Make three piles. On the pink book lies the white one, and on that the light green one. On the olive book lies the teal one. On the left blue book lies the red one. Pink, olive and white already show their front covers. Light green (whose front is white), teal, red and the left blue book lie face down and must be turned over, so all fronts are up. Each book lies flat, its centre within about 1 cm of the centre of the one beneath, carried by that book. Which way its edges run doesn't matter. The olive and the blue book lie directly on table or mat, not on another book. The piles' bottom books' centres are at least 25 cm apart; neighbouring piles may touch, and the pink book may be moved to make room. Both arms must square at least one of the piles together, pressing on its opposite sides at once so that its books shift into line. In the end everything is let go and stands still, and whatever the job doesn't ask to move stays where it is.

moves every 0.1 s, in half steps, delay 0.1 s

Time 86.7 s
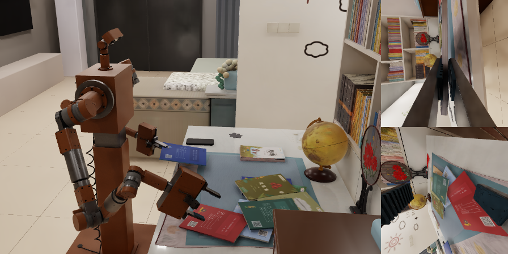C520 R522681549582554519447584488088e420700565 L473701725584517449485598509006e338672791 E500552

hold
hold
L504496501498502498495e507508511
L516488502494504497495e524530531
L534478500489510495495e549558556
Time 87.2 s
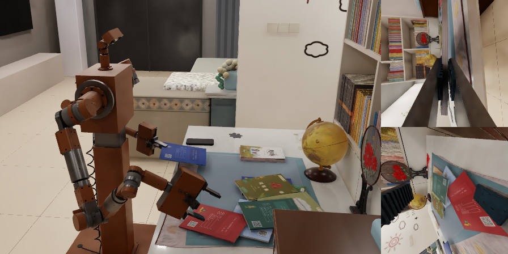C520 R522681549582554519447584488088e421700566 L473700725584516448486599508006e341675794 E500552

L550468500487514492495e581580583
L563456502485518490495e611588599
L573448503487522490495e641588613
L577438503490526487495e668576620
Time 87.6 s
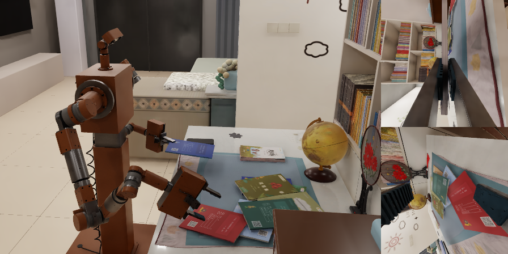C520 R522681549582554519447584488088e421700566 L485693726578507438490600499006e359690812 E500552

L577434507493526491495e684552620
L578426509497526492495e694526615
L572422509503524492495e693496607
L564424512507520491495e679472597
